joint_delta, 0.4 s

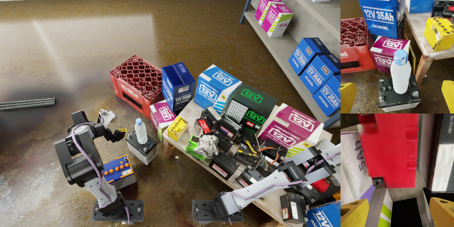R joints -70 142 131 -77 -1 70, 170 -665 131, 2 -2 -100, -65 76 -3, 65. L joints 29 100 52 -17 60 60, 368 248 176, 60 -66 -45, -73 -68 2, 93. Camera -123 14 989, 57 -2 -82, 0 -100 2

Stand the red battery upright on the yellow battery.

R500496438559500490494 L500500500500500500501
